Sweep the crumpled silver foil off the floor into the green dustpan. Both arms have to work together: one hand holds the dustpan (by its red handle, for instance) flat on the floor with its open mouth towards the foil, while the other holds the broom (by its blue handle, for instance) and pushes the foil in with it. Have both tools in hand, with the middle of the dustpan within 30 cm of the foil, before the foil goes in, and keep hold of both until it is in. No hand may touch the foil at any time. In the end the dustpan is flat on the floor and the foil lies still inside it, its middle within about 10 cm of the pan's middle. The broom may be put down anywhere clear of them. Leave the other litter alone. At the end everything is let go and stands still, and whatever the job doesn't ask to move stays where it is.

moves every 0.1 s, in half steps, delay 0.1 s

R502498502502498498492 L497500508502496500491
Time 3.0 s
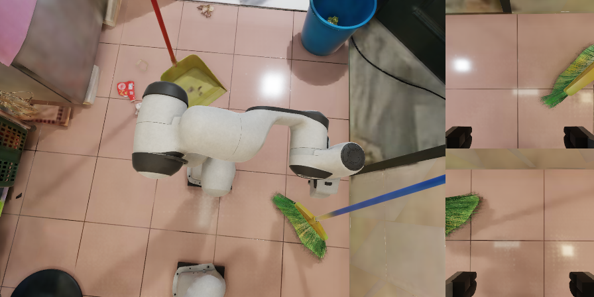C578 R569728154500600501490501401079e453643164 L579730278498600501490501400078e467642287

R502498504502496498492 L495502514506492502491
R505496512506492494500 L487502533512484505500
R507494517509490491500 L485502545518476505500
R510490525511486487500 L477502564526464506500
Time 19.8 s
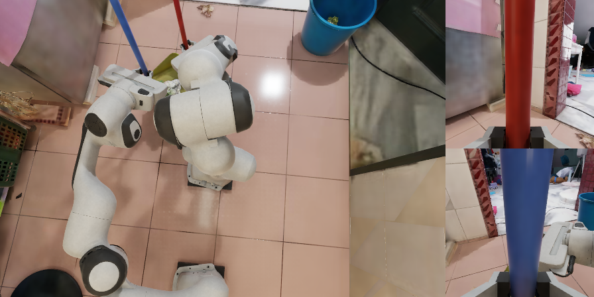C578 R436706358527550582593508464019e421695203 L462739406441516579580499560019e492637295

hold
hold
R491496489
R483492481
R464484451
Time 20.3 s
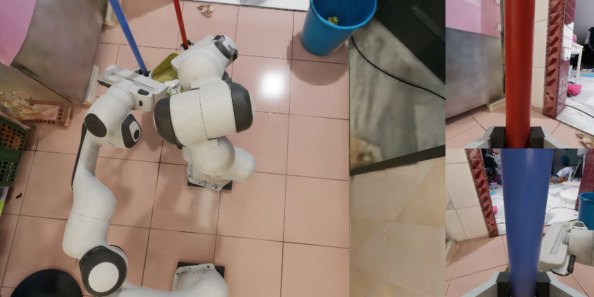C578 R434705357527550583593508465019e420694199 L462739406441516579580499560019e492637295

R453478432
R455472400496500500490
R469472383
R499474374496502502490
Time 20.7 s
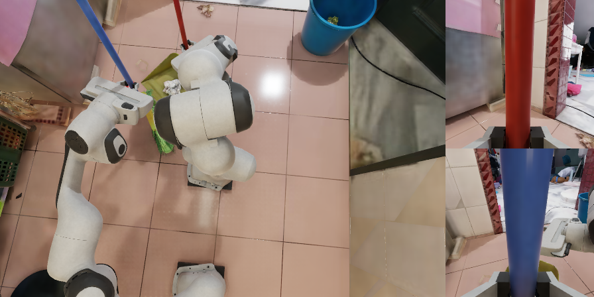C578 R425700339526551582593508465019e415691183 L462739406441516579580499560019e492637295

R512478373
R527484376496498500490
R533484378
R541484379496496500490
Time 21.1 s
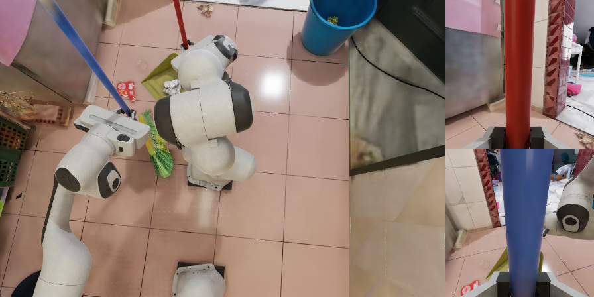C578 R429696313525553581594508466019e413685158 L462739406441516579580499560019e492637295

R541484381496494498490
R541486381496490498490
R543486381496490496490
R549482381496488496490
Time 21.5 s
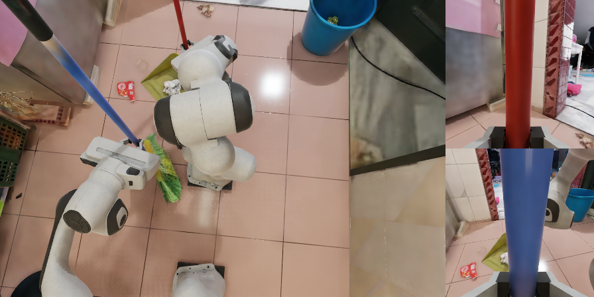C578 R438694289521555581596505472019e421680134 L462739406441516579580499560019e492637295

R553482384496486496490e567492383
R561480388496482498490e583488386
R566478393496480498490
R576474401494476502490
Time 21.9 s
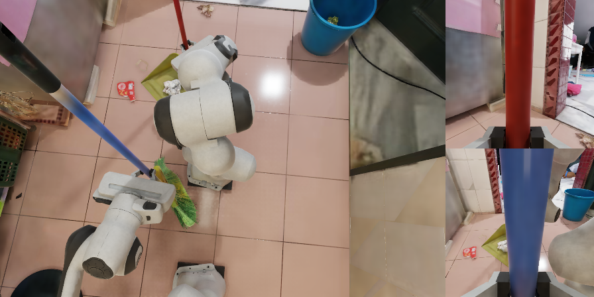C578 R450691266512557581599502484019e436678112 L462739406441516579580499560019e492637295

R579470406494472502490
R590470419494470506490
R598468427493470508490
R607474442495472510490
